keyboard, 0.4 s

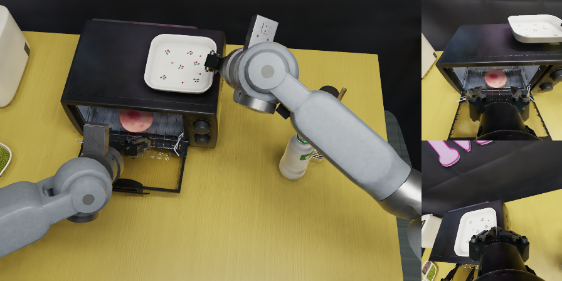R 7 756 563, -26 75 61, 92 39 -10, 4. L -190 881 468, 9 68 72, 99 1 -13, 84. Camera 995, 0 89 45, 100 0 0

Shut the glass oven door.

R> x4 L> r9 s45 i1 e2 x14
